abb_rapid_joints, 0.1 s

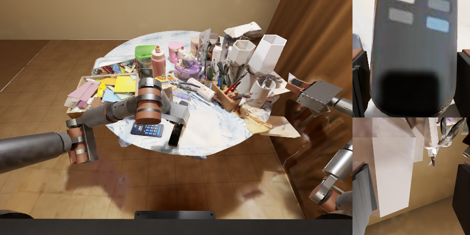R joints -89 73 151 -100 88 86 118, 676 -513 222, 81 57 -14, -57 82 0, 43. L joints -133 -100 158 -102 -20 110 -70, 532 8 153, 34 -19 -92, -36 -93 6, 43. Torso joints 491. Base. Head 0 54. Camera 153 1 662, 61 -1 -80, 0 -100 1
T_ROB_R: MoveAbsJ [-88.7,72.6,151.3,-99.6,88.1,85.8,117.7], vmax, fine, tool0;
T_ROB_R: g_MoveTo 43.0;
T_ROB_L: MoveAbsJ [-133.2,-100.0,157.6,-102.1,-19.6,110.2,-69.9], vmax, fine, tool0;
T_ROB_L: g_MoveTo 43.4;
Set_torso [490.8];
Set_base [0.0,0.0,0.0];
Set_head [0.0,54.3];

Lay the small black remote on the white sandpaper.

T_ROB_R: g_MoveTo 41.2;
T_ROB_L: MoveAbsJ [-130.9,-102.9,161.5,-95.1,-13.5,104.1,-72.0], vmax, fine, tool0;
T_ROB_L: g_MoveTo 31.7;
Set_head [0.0,54.2];
